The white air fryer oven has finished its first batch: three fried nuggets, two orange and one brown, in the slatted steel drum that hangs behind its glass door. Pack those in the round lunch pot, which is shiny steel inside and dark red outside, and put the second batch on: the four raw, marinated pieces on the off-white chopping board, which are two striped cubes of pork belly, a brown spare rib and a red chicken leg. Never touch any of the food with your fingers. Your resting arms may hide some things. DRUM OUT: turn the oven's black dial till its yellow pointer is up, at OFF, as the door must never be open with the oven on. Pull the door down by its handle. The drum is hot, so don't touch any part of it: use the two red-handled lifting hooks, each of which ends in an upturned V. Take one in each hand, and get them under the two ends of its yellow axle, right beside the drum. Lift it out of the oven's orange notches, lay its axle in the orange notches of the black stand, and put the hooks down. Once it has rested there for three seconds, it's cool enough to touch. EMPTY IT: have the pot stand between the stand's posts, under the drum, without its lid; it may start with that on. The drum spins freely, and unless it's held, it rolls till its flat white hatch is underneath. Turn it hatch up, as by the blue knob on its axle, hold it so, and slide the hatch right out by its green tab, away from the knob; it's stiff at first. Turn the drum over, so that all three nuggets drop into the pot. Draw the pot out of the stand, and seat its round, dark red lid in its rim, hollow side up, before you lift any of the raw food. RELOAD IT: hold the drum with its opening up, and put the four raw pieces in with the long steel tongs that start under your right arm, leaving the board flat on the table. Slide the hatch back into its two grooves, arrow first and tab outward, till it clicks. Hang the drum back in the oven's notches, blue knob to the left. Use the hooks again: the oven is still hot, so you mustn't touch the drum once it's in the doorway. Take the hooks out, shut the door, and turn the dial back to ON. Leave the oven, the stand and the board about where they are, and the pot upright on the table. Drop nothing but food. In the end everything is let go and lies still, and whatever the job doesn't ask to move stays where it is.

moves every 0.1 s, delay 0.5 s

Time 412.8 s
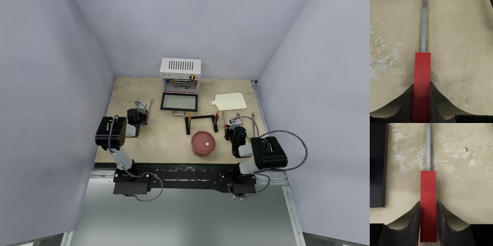C562 R578740369494546588600500507018 L440741394519548586598500479018

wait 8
R500501500500500500526 L500501499500500500527
R500501500500500500526 L500501499500500500527
R500501500500500500525 L500501499500500500525
hold
hold
hold
hold
R499487501 L500486500
R499474501 L499474500
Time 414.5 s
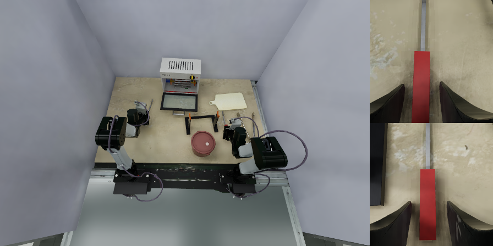C562 R578741368494547588600499507043 L440741394519549585598500478044

R499462501 L503463500500499499500
R499458503 L506454503500498497500
R498464503496500499500 L512465505498495492500
R498471502492500499500 L515478505496493489500
R498471503492501499500 L518492502494491486500
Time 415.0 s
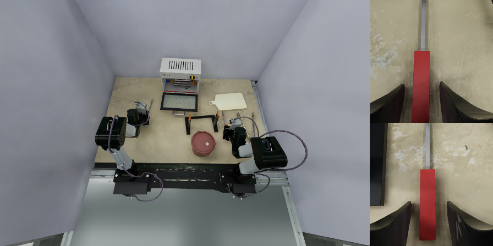C562 R578740368494546588600499507044 L440741393519550585598500478044

R498466505494501499500 L518497501493490485500
R497461506496501499500 L517492504495489484500
R498459507497502500500 L517488508496488484500
R494458509499502500500 L518487509497488484500
R492457510501503500500 L518487509497488484500
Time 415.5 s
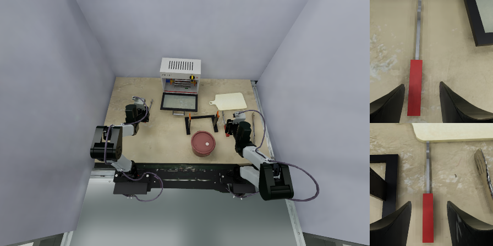C562 R578721372494540591600499507044 L443730392520550584598493481044

R489458510502503500500 L518487509497488484500
R483461513504504501500 L518488509497488484500
R478464515505505501500 L518488509497488484500
R475468516506506502500 L518489509497488484500
R471472517509508502500 L518490509496488484500
